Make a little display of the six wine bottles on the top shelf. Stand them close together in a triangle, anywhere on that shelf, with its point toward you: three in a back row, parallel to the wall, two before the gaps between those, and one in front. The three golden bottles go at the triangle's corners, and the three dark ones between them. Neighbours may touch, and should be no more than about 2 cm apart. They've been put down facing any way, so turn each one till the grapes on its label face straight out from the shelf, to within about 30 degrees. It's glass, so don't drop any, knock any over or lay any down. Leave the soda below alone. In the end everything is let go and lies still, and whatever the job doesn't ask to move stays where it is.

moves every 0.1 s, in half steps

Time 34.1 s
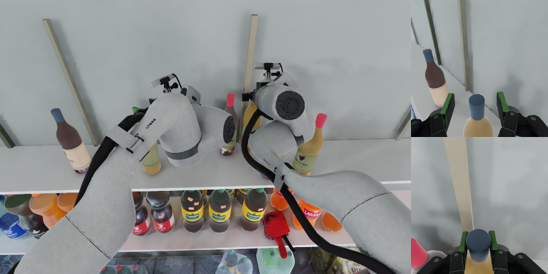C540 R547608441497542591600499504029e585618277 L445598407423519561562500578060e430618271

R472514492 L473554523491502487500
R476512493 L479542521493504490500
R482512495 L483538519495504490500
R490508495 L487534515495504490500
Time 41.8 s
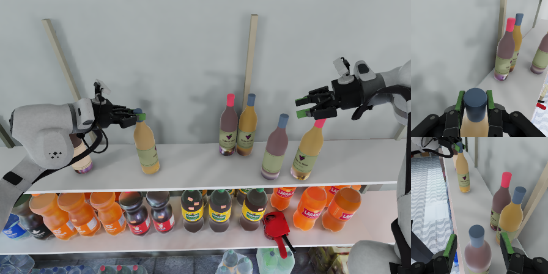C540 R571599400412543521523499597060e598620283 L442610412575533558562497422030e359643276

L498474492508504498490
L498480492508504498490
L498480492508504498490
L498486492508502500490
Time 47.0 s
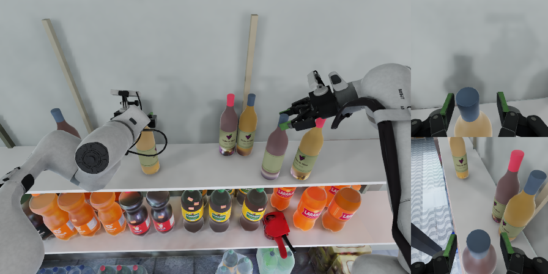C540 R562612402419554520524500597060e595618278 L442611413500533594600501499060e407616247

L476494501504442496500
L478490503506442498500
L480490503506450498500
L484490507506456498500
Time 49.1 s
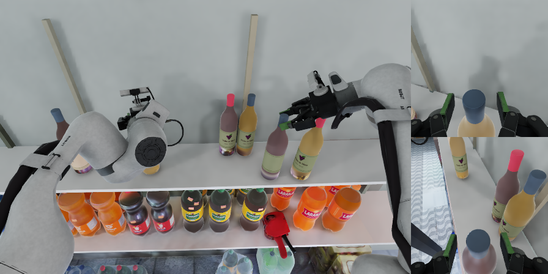C540 R562612402419555520524500597060e595618278 L439610413466531589593500536060e417615249

hold
hold
hold
hold
L500498498500500500460
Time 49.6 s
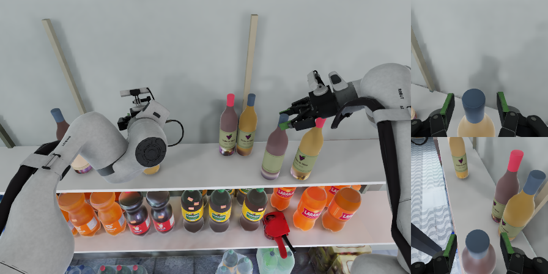C540 R562612402419555521524500597060e595618278 L439610413466531589593500536058e417615249

L500498498500500500460
L500498498500500500460
L498498498500500500460
L498498498500500500461
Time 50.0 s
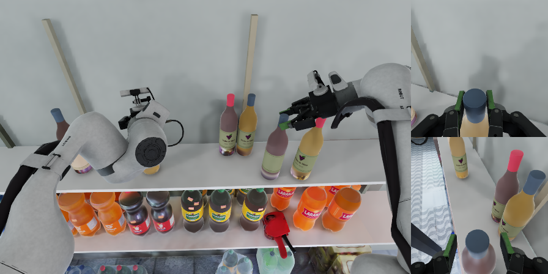C540 R562612402419555521524500597060e595618278 L439610413466531589593500536030e417615249

L500498498500500500470
L500498498500500500471
L500496498500500500471
L500474498500500500471
L500450498
L508436502500510500490
L518424505500522502490
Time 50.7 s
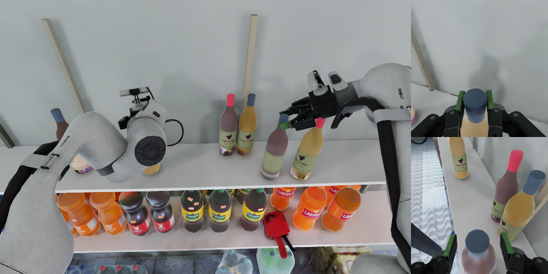C540 R562612402419555521524500597060e595618278 L439610413467532588593500535029e417615249

L541416516502538502490
L561410525504550502490
L574414532508556502490
L584420539510560503490
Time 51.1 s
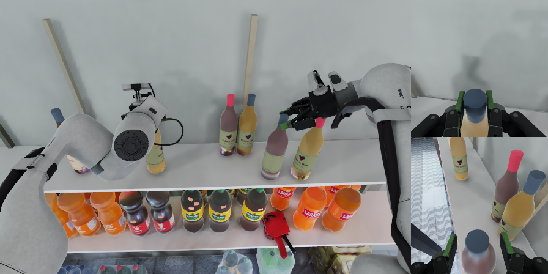C540 R562612402419555521524500597060e595618278 L447608415487536592599499515029e415615251

L592428543512560503490
L594432547512560501490
L594432547514560501490
L594428547516560501490
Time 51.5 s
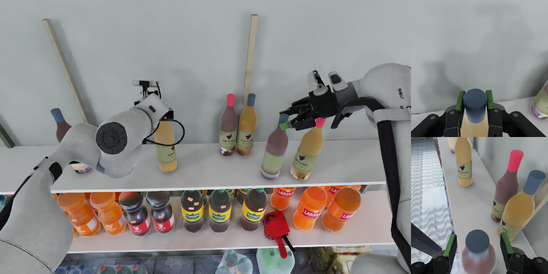C540 R562612402419555521524500597060e595618278 L460609419515538591599498485029e414615256

L594422547518560501490
L591416549520558501490
L593412549522556499490
L595412547522556499490
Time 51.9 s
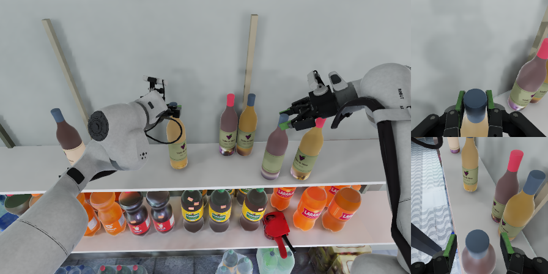C540 R562612402419555521524500597060e595618278 L473610424542538582590495456029e416616264

L600414546520556499490
L602412544520556499490
L602418544520554499490
L596424543522550497490
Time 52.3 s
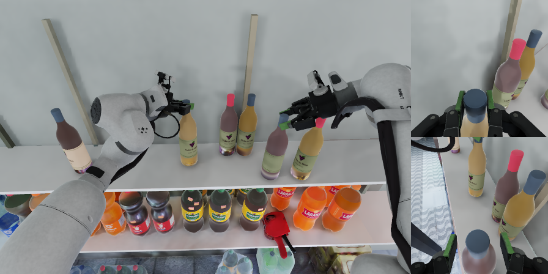C540 R562612402419555520524500597060e595618278 L485610428564538566573494432029e423618274

L578428538522538497490
L566432538520534497490
L558436531518530497490
L551440525516528495490
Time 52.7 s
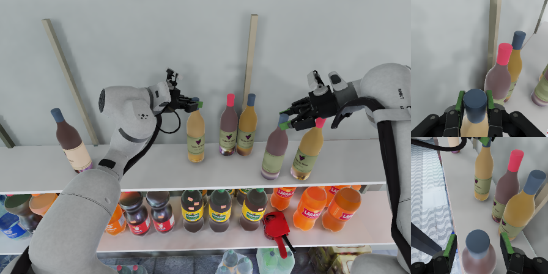C540 R562612402419555520524500597060e595618278 L493610432575537555561495421029e430622283

L547444523516526495490
L545446519516522495490
L537446514516516495490
L533450512516516493490
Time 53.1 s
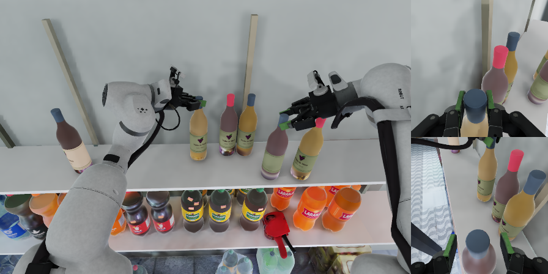C540 R562612402419555520524500597060e595618278 L496610434579537549554496416029e432625290

L532454510514518493490
L532458508514520493490
L532464510512520493490
L530464508512516493490
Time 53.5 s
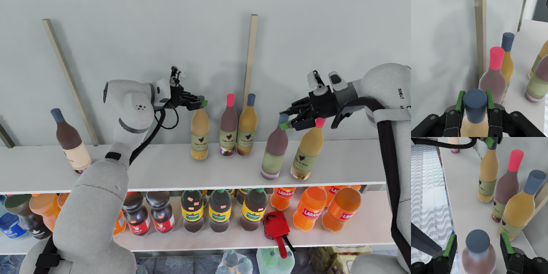C540 R562612402419555520524500597060e595618278 L498610434583536544548496412029e432628293

L528464508512512493490
L526464505512508495490
L522464503512508495490
L520464503512508495490
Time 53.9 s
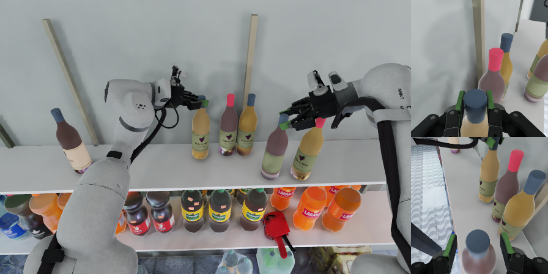C540 R562612402419555520524500597060e595618278 L499610434583536542547497412029e432629295

L518464503512506495490
L516464505510504495490
L512464501508502494490
L506464498506502494490
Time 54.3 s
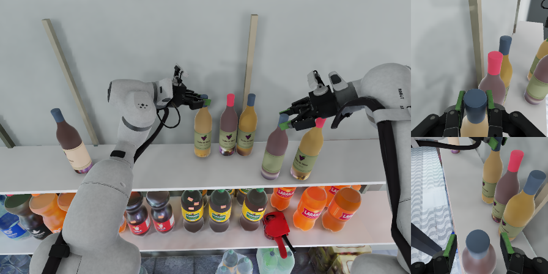C540 R562612402419555520524500597060e595618278 L501610436585533541544499410029e433631298

L500468494504500496490
L496476494
L496486496
L496496496
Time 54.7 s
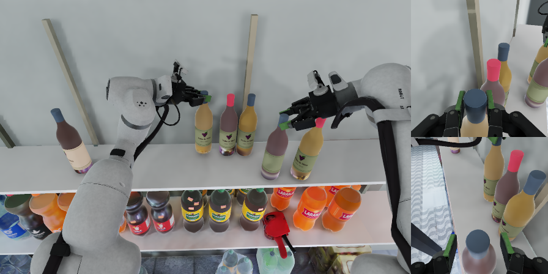C540 R562612402419555520524500597060e595618278 L501606435585531542544501410029e433631298

L498502496
L498504496
L500504496
L500504496
L500504496
L500504496
L500504496
L500502496
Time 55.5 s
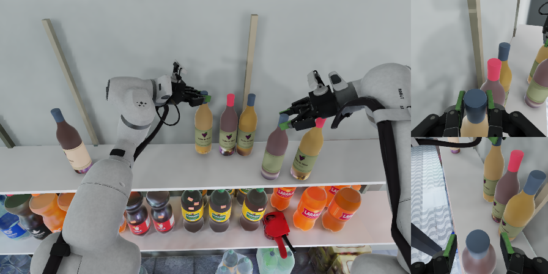C540 R562612402419555520524500597060e595618278 L501606435585531542544500410029e433631298

L500500496
L500498496
L500498496
L500498496
hold
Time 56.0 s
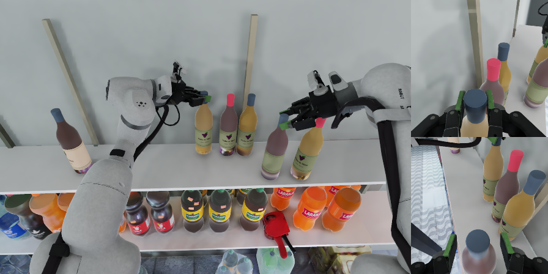C540 R562612402419555520524500597060e595618278 L501606435585531542544500410029e433631298

hold
hold
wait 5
L504500502
L510502505
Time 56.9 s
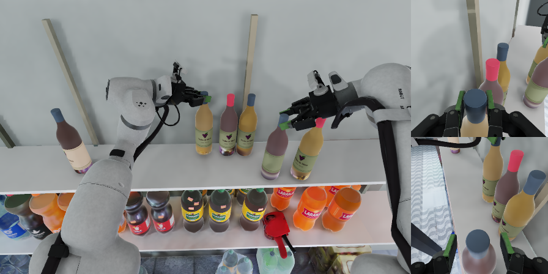C540 R562612402419555520524500597060e595618278 L501606435586531541544499410029e433630298

L524506507
L532510510
L533512514
L529516520
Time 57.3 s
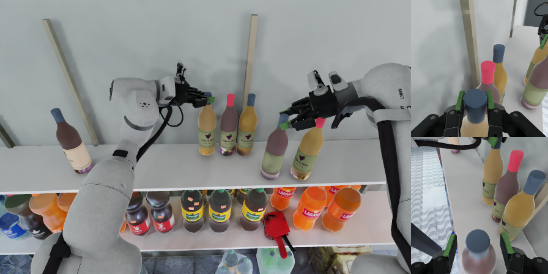C540 R562612402419555520524500597060e595618278 L505606434586531540542499409029e434631297

L525518523
L515514523
L509516521
L505516520
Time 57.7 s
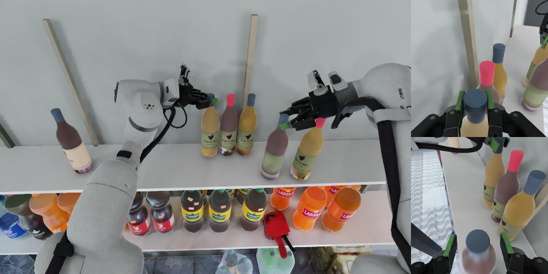C540 R562612402419555520524500597060e595618278 L507608434586531540543499410029e435631298

L503514518
L501516516
L501518516
L501516514
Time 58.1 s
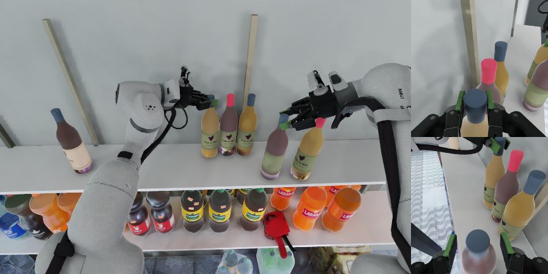C540 R562612402419555520524500597060e595618278 L507610435586531540543498410029e435631298

L501510512
L501506510
L501506510
L501506510
L501506510
